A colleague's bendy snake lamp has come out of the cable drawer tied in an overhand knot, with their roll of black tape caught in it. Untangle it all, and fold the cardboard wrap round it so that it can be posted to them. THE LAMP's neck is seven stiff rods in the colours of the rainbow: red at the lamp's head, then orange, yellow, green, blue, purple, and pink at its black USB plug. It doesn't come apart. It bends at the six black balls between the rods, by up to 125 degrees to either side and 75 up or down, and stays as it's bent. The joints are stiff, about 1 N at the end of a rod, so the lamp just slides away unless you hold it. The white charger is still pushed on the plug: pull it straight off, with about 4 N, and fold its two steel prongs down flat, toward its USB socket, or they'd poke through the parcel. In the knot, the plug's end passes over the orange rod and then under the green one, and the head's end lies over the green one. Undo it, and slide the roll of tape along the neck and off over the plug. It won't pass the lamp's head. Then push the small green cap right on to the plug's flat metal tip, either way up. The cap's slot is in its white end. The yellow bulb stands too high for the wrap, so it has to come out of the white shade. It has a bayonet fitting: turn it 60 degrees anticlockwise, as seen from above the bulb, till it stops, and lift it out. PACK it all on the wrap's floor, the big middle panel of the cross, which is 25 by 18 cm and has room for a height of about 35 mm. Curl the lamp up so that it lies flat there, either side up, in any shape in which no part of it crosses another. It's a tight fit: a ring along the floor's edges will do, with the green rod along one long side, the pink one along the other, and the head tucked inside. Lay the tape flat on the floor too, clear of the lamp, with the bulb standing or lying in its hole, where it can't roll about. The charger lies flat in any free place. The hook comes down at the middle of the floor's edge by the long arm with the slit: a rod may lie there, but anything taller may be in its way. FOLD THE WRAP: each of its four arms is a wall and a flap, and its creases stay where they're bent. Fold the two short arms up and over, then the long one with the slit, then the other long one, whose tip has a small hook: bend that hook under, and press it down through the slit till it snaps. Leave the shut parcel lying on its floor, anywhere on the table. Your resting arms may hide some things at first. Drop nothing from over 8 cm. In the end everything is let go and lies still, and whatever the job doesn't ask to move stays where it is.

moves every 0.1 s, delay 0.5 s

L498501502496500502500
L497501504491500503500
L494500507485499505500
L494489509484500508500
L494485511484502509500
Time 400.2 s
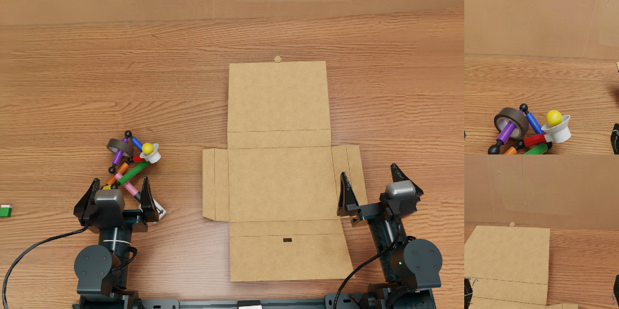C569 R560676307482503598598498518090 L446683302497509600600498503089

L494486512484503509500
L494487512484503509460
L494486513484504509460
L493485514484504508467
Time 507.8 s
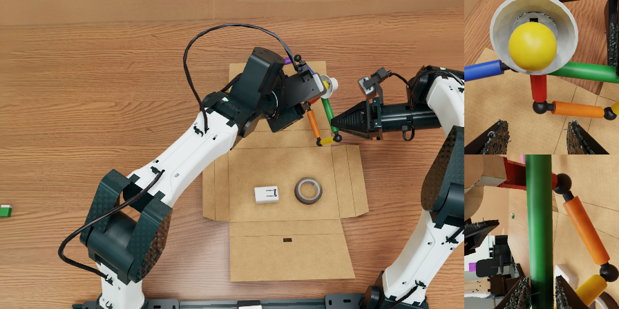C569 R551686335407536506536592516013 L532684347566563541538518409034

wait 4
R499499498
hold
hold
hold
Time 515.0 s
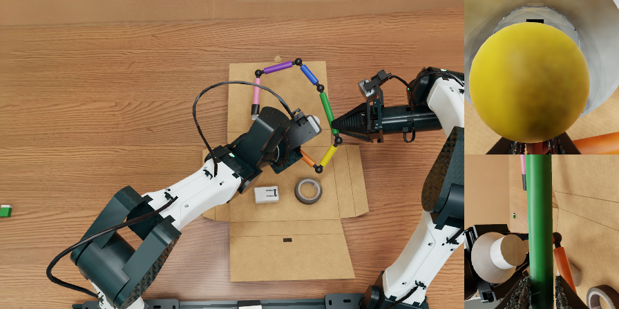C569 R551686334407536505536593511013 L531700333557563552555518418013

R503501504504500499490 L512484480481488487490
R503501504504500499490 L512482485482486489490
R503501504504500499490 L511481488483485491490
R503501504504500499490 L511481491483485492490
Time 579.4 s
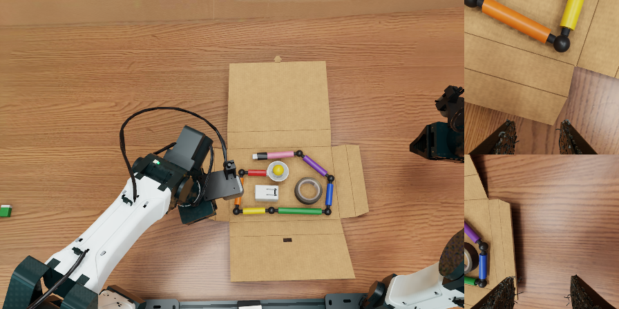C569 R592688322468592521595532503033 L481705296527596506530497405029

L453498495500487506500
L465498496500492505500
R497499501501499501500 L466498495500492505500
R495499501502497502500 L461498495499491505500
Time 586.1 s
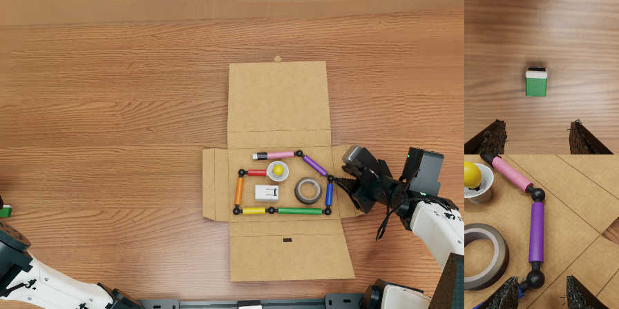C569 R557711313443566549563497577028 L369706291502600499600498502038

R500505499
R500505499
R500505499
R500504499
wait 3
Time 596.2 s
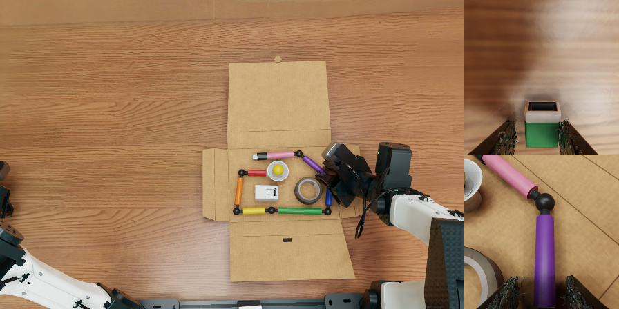C569 R549719318444568548563498577027 L368720291504600501600496499025

L499498501500500500495
L499498501500500500508
L499498501
hold
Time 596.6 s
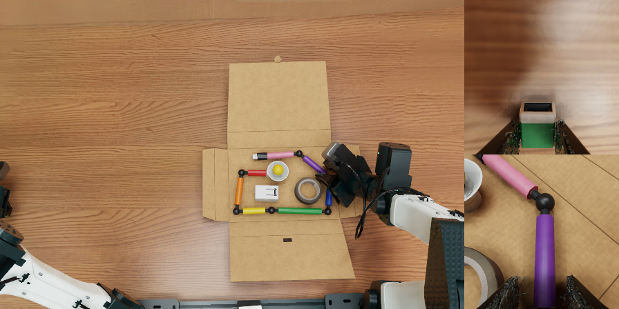C569 R549719318444568548563498577027 L368720291504600501600496499020

L499498501
L499498501
L499499501
hold
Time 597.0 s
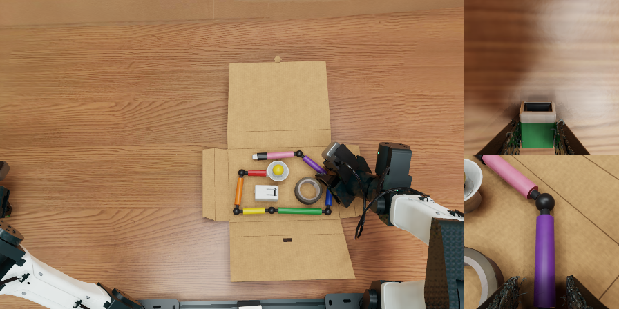C569 R549719318444568547563498577027 L368720291504600501600496499020

hold
R500500501500500500472 L499499501500501500490
R500500501500500500472
R500500501500500500487
R500500501500500500487
R500500501500500500487
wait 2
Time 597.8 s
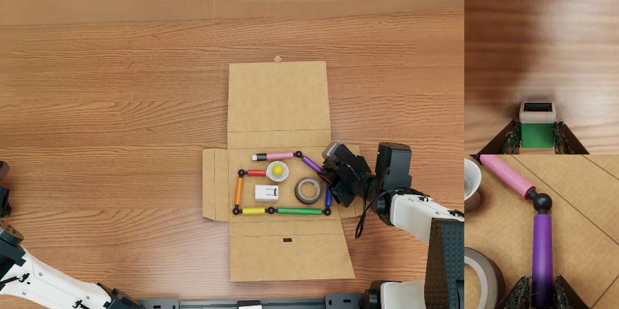C569 R549719318444568548563498577013 L367720291503600501600497499019

hold
hold
hold
hold
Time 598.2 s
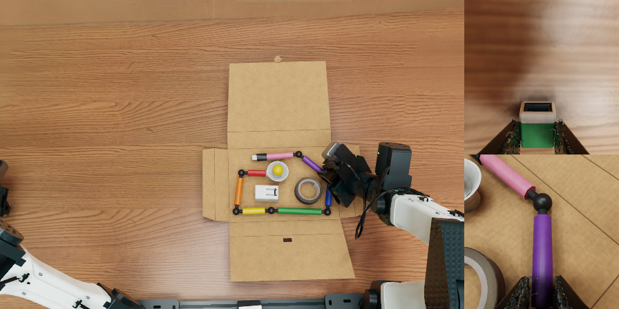C569 R549719318444568548563498577013 L367719292503600502600497499019

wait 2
L501480505502501502490
L503461509503502504490
L512456506502504503490
L520454502501505502490
L528455506502509503490
L534458513503513505490
L538463516504515505490
L542470512503515504490
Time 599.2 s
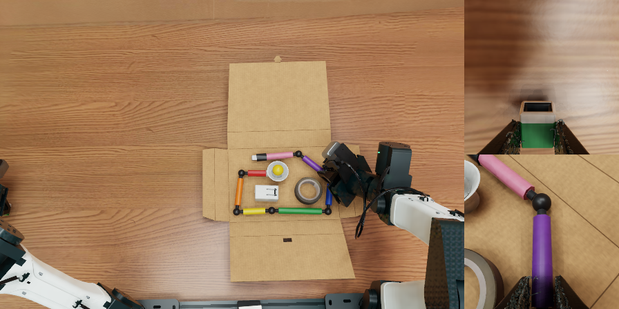C569 R549719318444568548563498577013 L369716292506600500600494498019

L540478507501514502490
L542482505500513502490
L543484505501514502490
L544483504501514502490
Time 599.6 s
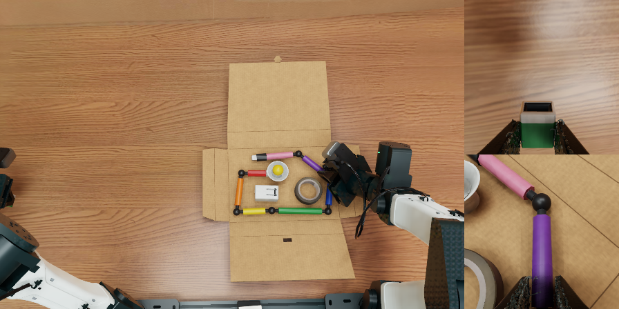C569 R549719318444568548563497577013 L377704295505600499599495487019

L531487501501509502490
L531489501501509502490
L535491500500510501490
L544489503500513501490
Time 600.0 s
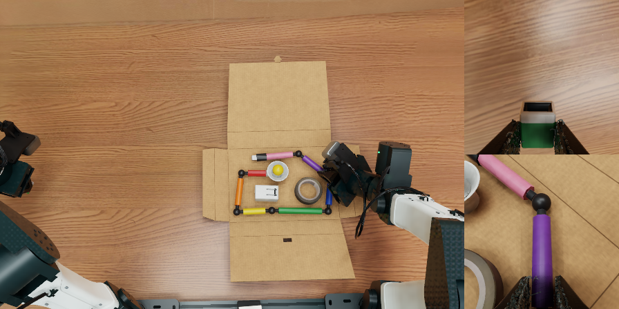C569 R549719318444568548563498577013 L389697300503600500596497471019

L532491500501509501490
L531493500501508502490
L535494500500509501490
L543494503500512501490
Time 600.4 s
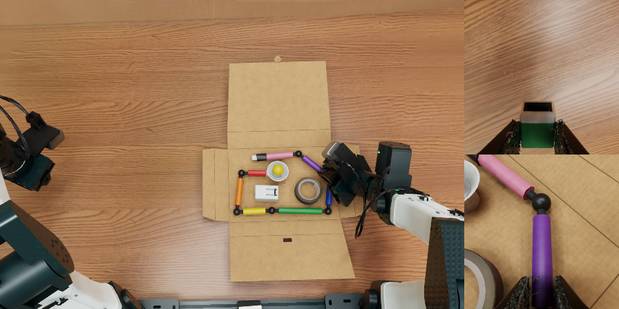C569 R549719318444568548563498577013 L399694304502600500591499459019

L531495500501507501490
L530496499501507501490
L534498499501508501490
L543498502501511501490
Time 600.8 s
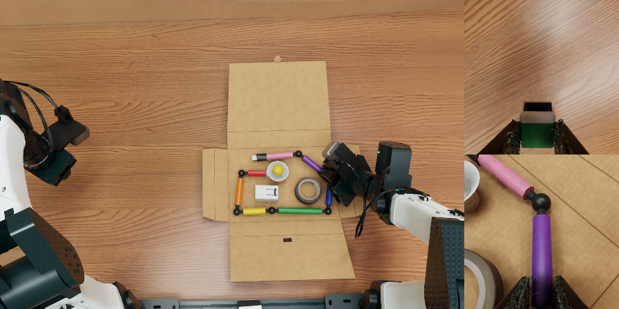C569 R549719318444568548563498577013 L410692307501600500584499446019

L531498498501506501490
L529499498501506501490
L532501500501507501490
L541502503501511501490
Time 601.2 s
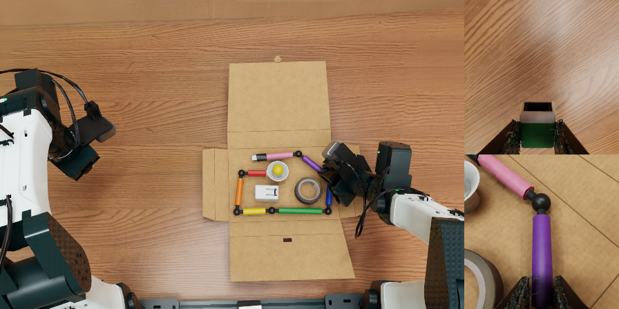C569 R549719318444568548563498577013 L421691310500600500576499435019

L529502501501507501490
L527505503502506501490
L530508505502507501490
L539512506500510501490
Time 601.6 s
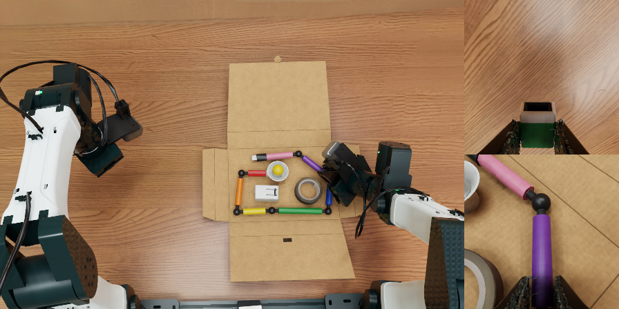C569 R549719318444568548563498577013 L432691313500600499568499426019

L527511502499507501490
L526512504500506501490
L529511508502507501490
L538514509501510501490
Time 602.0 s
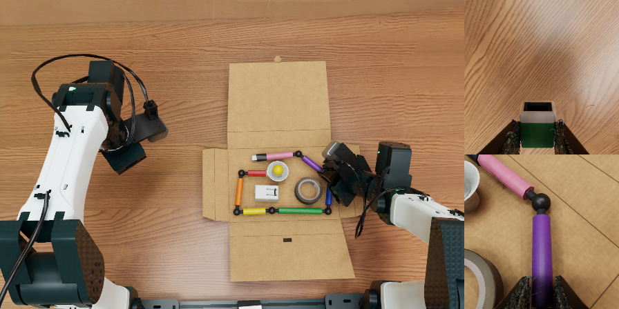C569 R549719318444568548563498577013 L443691316499600501558501418019

L527510507501507500490
L526509509502507500490
L530509511503508500490
L538513512502511500490
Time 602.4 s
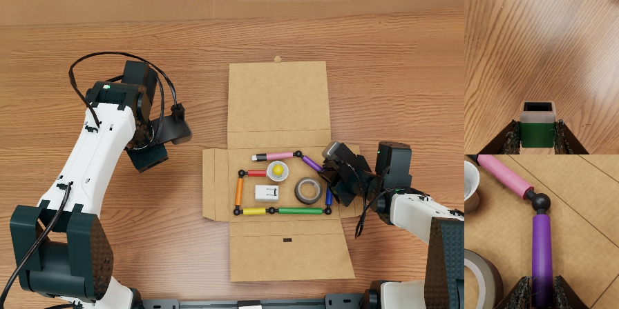C569 R549719318444568548563498577013 L453695318498600500548501412019

L527510507501507500490
L526511508502507500490
L529513511503509500490
L537517512503511500490
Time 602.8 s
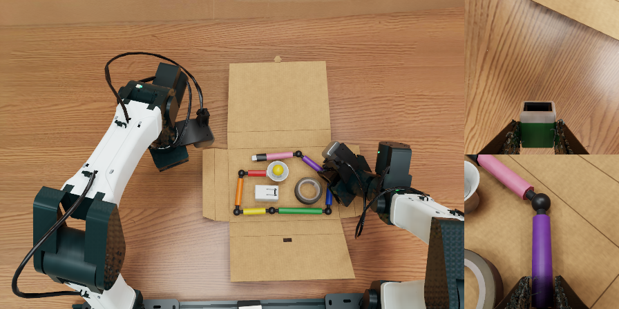C569 R549719318444568548563498577013 L463699320498600500537501407019

L526513507501508500490
L523511507502508500490
L523510509502507500490
L526511508502508500490
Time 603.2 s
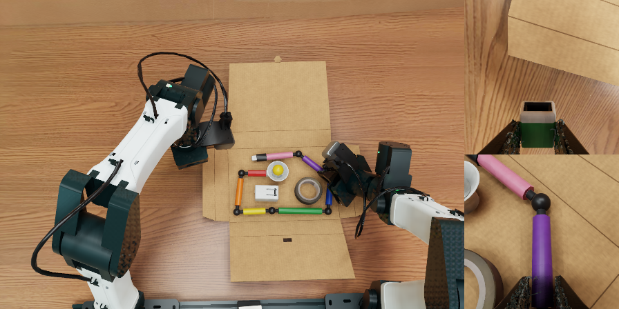C569 R549719318444568548563498577013 L473704324498600500528501404019

L523512506501507500490
L518509506502506500490
L512504506502504499490
L511503503
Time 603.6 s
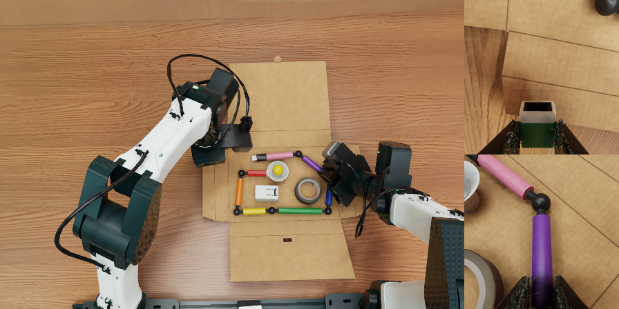C569 R549719318444568548563498577013 L482709326497600501518501402019

L510502502501501499490
L512504501500501499490
L512504500
L511504499499500498490
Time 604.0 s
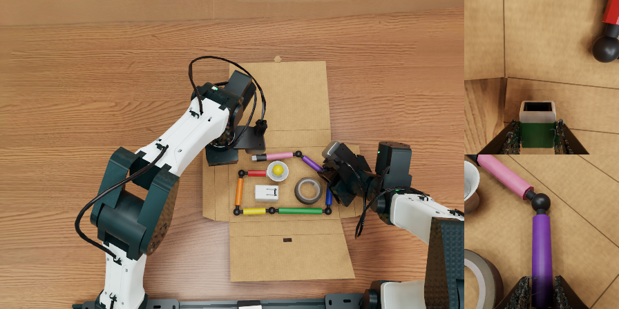C569 R549719318444568548563498577013 L488713328497600501511501401019

L511504499
L510503499498499498490
L509502498
L508501498
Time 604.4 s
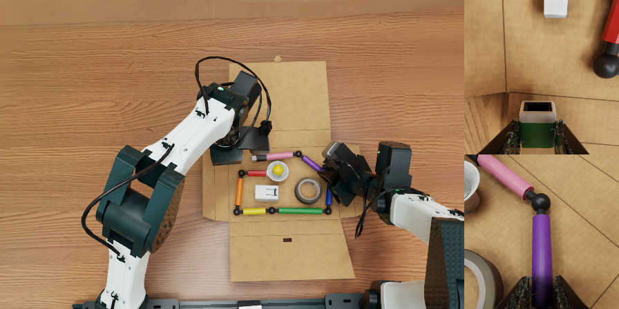C569 R549719318444568548563498577013 L490714329497600501508501400019

L506500497
L505500497
L505500497
L505500497
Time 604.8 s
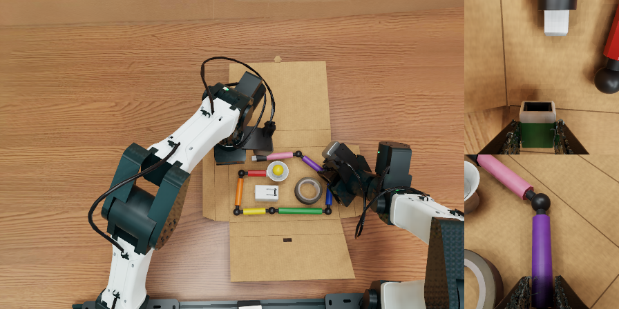C569 R549719318444568548563498577013 L492715330497600501507501400019

L505500497
L505500497
L505500497
L504500497
L503500498
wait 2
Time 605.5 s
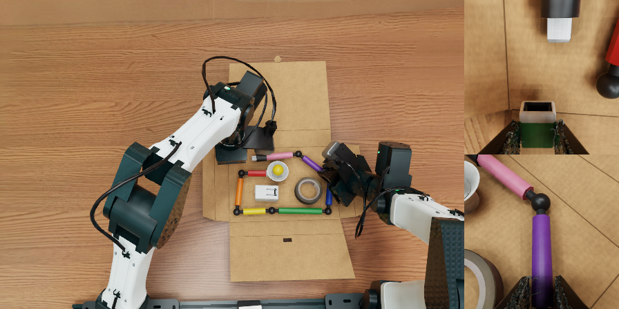C569 R549719318444568548563498577013 L493716330498600501507501400019

hold
L503501499
L505502499
L506503498
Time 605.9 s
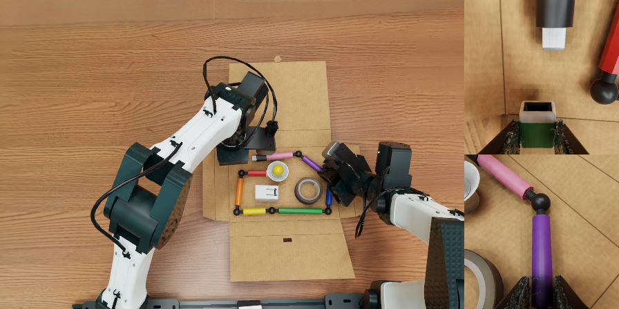C569 R549719318444568548563498577013 L494716329499600500508500400019

L507504499500500499490
L506504499
L506504499
L507504500499499499490
L508504500
L508503500
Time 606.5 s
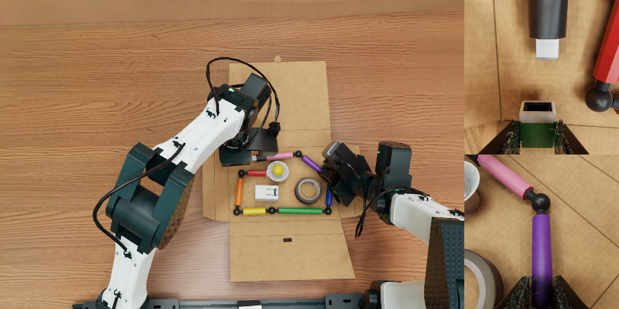C569 R549719318444568548563498577013 L495716328499600499508499400019

L508503499
L506502500
L503501501
L501501502
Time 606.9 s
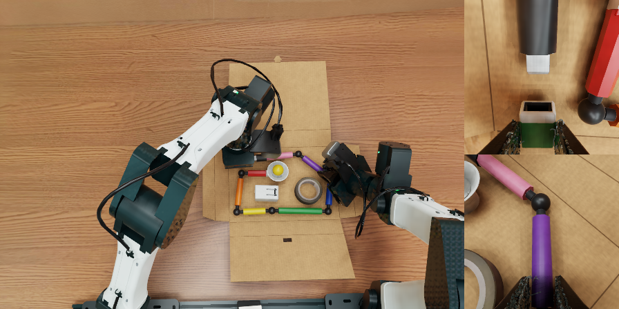C569 R549719318444568548563498577013 L497717328499600498508498400019

L500500502
hold
hold
hold
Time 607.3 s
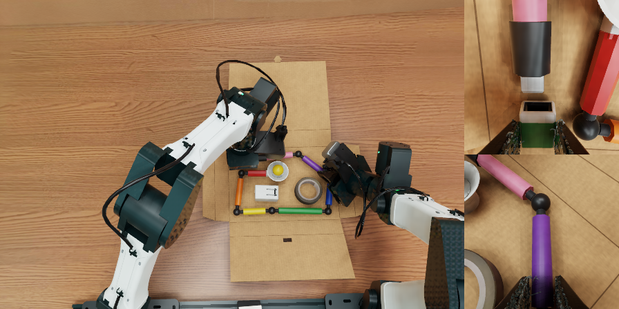C569 R549719318444568548563498577013 L499718327500600498509498400019

hold
hold
hold
L502500502
L503499503
L505499503500500502490
L505498502
L503499500
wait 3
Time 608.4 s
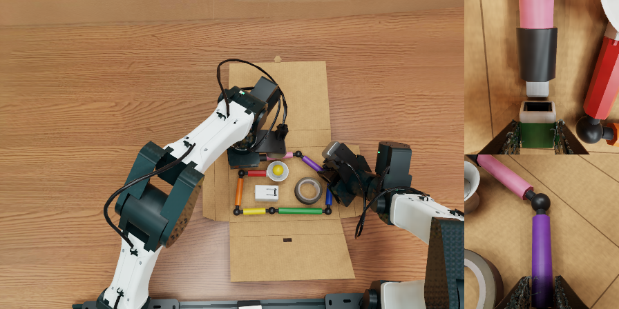C569 R549719318444568548563498577013 L500718328500600498509498400019

L501500498500501504490
L502500497500501505490
L501501498500501504490
hold
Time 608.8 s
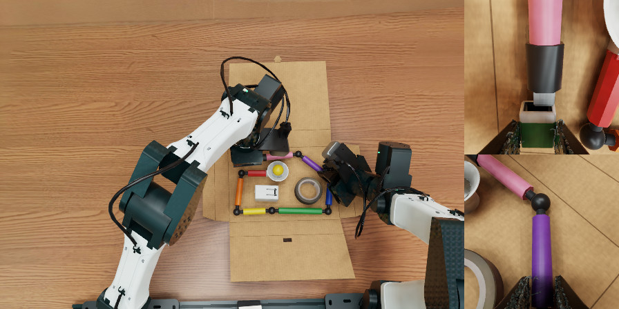C569 R549719318444568548563498577013 L502718329500600498509498400019

hold
hold
L501499501501499502490
L504500501501499503490
L507500501501499501490
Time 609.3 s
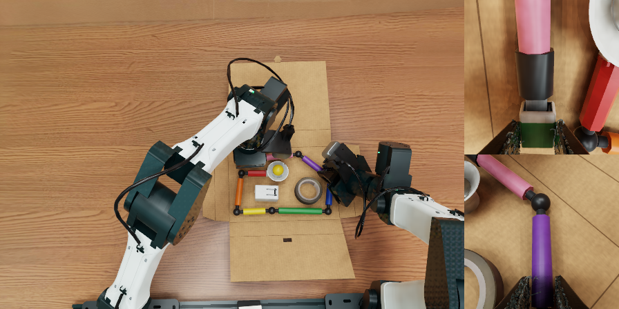C569 R549719318444568548563498577013 L502718328497600497508497400019

L509499500
L507499499500500498490
L509499499
L511498498500501496490
L512498498500501496490
